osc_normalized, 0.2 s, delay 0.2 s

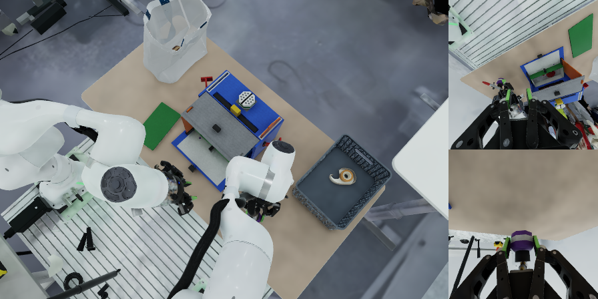R 394 -282 73, -46 -20 -86, 41 -91 -1, 50. L 285 -90 293, 27 -14 -95, 46 89 0, 37. Camera 255 -259 1183, 21 20 -96, 68 -73 0

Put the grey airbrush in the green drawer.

[-0.077, 0.108, 0.104, -0.003, -0.001, -0.209, 0.77, 0.000, 0.000, 0.000, 0.000, 0.000, 0.000, 0.08]
